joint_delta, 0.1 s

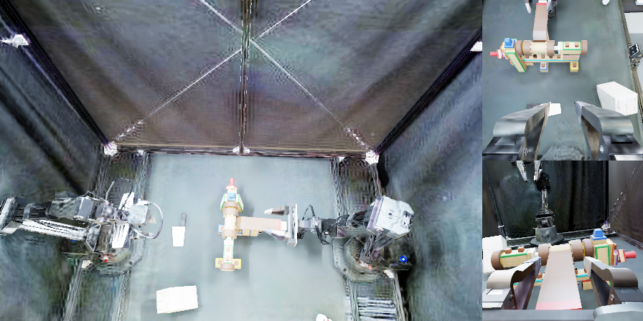R joints -25 5 69 -22 -76 -167, 80 -107 154, 5 100 1, 99 -5 -11, 60. L joints -2 -49 25 1 78 -1, 0 262 331, 0 -59 -81, -100 2 -1, 29. Camera -220 6 1246, 44 0 -90, 3 -100 2

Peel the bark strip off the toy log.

R498506513492504500501 L501514495505490492501
